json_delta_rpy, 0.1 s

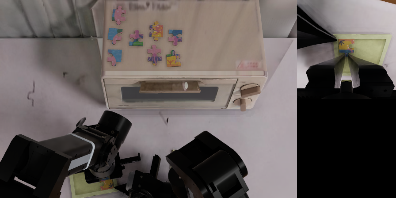R 272 61 12, 23 91 -34, -97 24 0, 0. L 309 96 15, 7 2 -100, -17 99 1, 7. Camera 7 3 1112, 41 -1 -91, -3 -100 0

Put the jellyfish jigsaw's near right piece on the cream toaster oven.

{"left": {"position": {"x": -0.7, "y": 0.2, "z": 5.0}, "grip": 0.00}}
